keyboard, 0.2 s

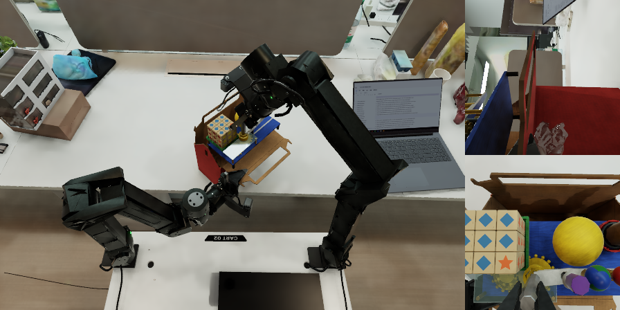R 38 543 449, -34 87 35, 70 -1 71, 12. L 44 704 378, 70 0 72, 2 100 -1, 2. Camera 869, 1 85 53, 100 -2 0

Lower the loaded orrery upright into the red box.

R> a2 f1 w2 x12 L> d1 s2 x2
